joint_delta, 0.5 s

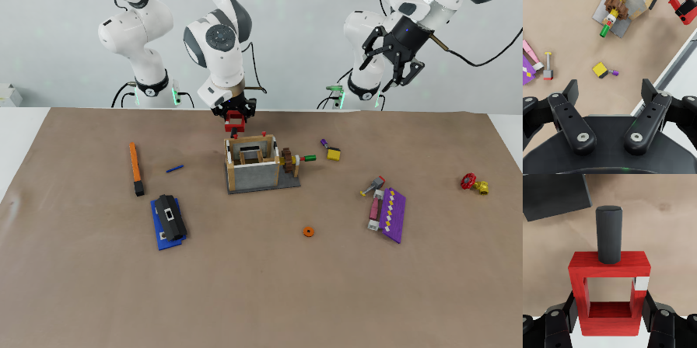R joints 41 -9 2 -141 15 125 40, 277 -80 88, -21 7 -97, -8 -99 -6, 61. L joints -36 -33 18 -126 -9 100 35, 386 269 334, -2 -34 -94, -76 -61 24, 76. Camera 1073 -34 853, -60 3 -80, 2 100 3

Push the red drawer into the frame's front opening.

R501415451538567410348459 L441559524545381530562499
